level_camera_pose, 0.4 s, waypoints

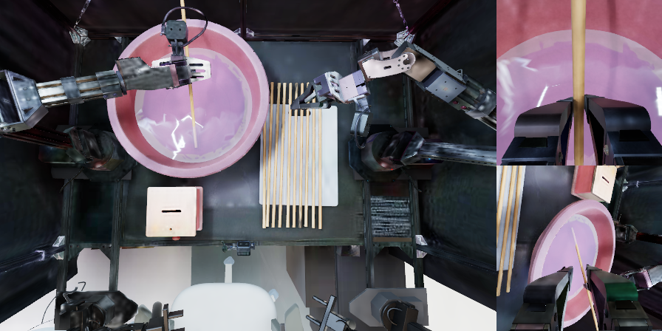R 123 552 189, -73 65 -21, -63 -76 -18, 14. L -167 714 357, -1 86 50, 100 1 1, 5. Camera 862, 2 100 9, 100 -2 0
R531638297427565479437424482014 L458679339499586550600501501005

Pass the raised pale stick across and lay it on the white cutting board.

R531638297427565479437424483017 L458678339499586550600500501000
